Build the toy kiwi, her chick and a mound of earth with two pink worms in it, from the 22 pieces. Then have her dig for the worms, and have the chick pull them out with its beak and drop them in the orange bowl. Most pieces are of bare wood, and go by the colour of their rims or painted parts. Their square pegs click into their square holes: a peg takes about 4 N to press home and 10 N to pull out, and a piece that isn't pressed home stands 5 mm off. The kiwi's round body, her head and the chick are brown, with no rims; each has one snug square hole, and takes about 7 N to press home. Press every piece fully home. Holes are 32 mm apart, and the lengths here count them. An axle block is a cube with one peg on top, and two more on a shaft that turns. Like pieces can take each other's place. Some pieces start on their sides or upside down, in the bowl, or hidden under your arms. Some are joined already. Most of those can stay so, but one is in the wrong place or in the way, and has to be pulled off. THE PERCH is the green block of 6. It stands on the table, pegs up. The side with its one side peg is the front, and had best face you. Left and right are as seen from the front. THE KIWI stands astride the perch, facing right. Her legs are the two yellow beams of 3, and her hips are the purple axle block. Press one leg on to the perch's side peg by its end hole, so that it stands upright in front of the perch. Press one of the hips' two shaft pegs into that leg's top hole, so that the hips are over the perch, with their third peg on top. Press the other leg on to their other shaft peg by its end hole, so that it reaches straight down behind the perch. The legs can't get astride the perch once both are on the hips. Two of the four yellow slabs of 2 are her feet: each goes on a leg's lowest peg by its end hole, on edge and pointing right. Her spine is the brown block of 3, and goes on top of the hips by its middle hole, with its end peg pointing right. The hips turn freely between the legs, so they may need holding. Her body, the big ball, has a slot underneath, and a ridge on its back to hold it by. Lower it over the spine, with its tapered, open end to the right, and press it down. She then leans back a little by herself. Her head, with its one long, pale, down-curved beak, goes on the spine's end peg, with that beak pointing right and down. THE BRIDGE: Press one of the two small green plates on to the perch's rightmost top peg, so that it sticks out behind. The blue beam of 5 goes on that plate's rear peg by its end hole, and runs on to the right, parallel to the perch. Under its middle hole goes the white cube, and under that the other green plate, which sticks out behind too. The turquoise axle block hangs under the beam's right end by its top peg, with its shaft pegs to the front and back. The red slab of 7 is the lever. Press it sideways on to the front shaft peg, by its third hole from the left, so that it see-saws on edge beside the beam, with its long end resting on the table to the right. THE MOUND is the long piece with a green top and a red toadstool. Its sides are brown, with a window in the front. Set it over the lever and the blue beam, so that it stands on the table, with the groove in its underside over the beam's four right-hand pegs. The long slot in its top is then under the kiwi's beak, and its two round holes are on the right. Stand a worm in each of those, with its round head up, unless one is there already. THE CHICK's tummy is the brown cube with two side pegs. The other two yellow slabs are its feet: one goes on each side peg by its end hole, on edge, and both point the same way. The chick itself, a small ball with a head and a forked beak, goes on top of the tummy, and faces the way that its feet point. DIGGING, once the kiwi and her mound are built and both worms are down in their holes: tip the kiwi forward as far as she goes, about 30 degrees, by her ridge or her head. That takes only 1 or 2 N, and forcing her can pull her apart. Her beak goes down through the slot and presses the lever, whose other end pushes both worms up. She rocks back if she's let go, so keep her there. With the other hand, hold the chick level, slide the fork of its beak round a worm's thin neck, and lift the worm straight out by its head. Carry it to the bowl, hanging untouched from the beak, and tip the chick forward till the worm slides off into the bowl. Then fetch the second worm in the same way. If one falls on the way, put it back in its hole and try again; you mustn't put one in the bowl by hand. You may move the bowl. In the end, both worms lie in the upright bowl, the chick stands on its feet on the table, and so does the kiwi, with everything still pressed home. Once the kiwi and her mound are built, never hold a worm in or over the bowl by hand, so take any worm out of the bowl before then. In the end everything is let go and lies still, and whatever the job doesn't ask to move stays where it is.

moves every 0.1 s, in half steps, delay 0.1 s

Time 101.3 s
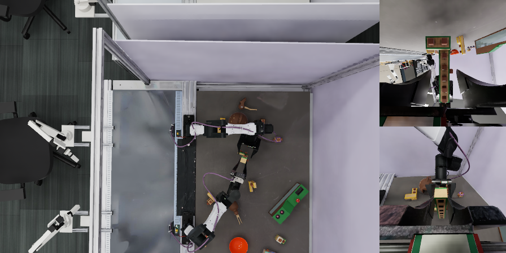C588 R563948216532497595593483468031 L569972221488572431593484467068

L504522474
L502524474
L502526474
L502526474
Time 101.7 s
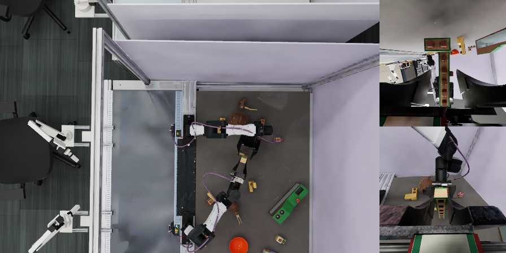C588 R563948216532497595593483468031 L568974220488571431593483467068

L504524476
L504524476
L504524476
L502520478
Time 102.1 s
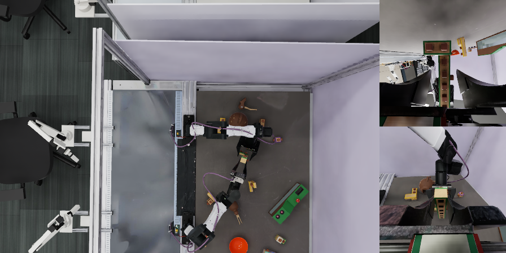C588 R563948216532497595593483468031 L568976218488571431593484467068

L502516480
L504512484
L504510486
L502510488
